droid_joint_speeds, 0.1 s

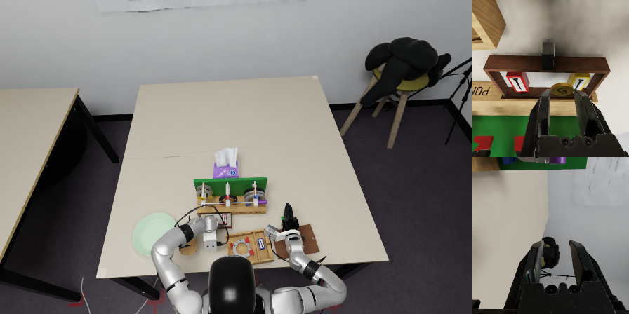R joints -20 -65 34 -29 -24 46 -6, 351 -221 139, 99 -4 -10, 10 0 100, 30. L joints -97 49 -98 6 32 -22 -55, 346 91 51, 43 2 -90, -2 100 2, 25. Camera -88 2 1150, 57 -3 -82, -7 -100 -1

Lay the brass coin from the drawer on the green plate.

[0.00, 0.00, 0.00, 0.00, 0.00, 0.00, 0.00, 0.64, 0.14, 0.69, 0.07, -0.42, -0.36, 0.81, -0.46, 1.00]
